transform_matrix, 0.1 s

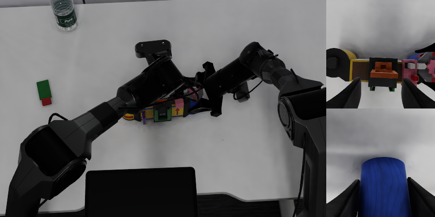R 380 -89 30, -3 61 -79, -100 -6 0, 49. L 354 -4 148, 38 3 -93, 8 -100 0, 42. Camera -193 17 1144, 45 -2 -89, -5 -100 0
right matrix: 0.044 -0.998 -0.035 0.380 -0.788 -0.056 0.614 -0.089 -0.615 0.000 -0.789 0.030; gripper: 0.049
left matrix: 0.922 0.080 0.379 0.354 0.073 -0.997 0.032 -0.004 0.380 -0.002 -0.925 0.148; gripper: 0.042

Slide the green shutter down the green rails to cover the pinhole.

right gripper: 0.037
left matrix: 0.924 0.064 0.376 0.350 0.060 -0.998 0.022 -0.006 0.377 0.003 -0.926 0.152; gripper: 0.041
